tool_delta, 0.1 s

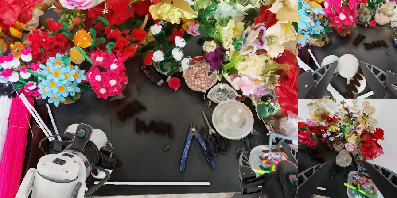R 238 872 173, -12 55 83, 99 -3 16, 82. L -132 997 224, 19 83 53, 95 -1 -32, 58. Camera 1057, 0 95 31, 100 0 0

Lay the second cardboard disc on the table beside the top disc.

L492560511500500500493
